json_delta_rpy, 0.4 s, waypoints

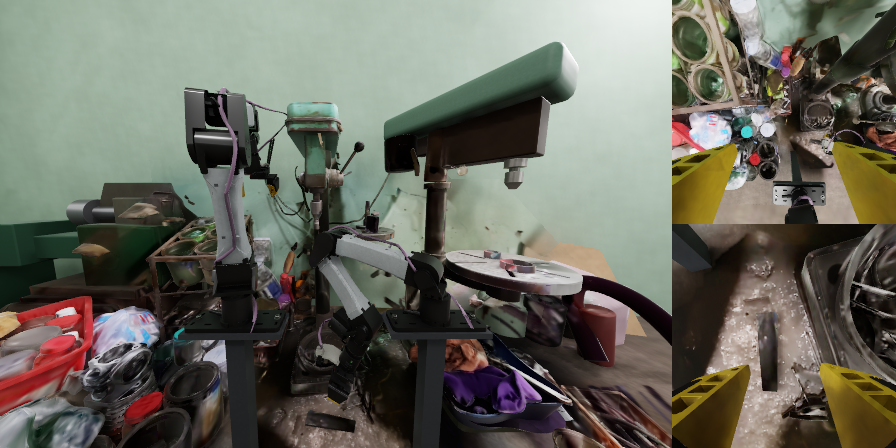R 123 2 97, 8 42 -90, 98 -19 -1, 70. L 276 272 680, 46 2 -89, 3 -100 -1, 94. Camera -416 2 655, 99 0 -12, 0 -100 0

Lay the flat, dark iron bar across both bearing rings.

{"right": {"position": {"x": -26.5, "y": 8.5, "z": -33.5}, "rotation": {"roll": 3.1, "pitch": -0.7, "yaw": 0.2}, "grip": 0.74}}
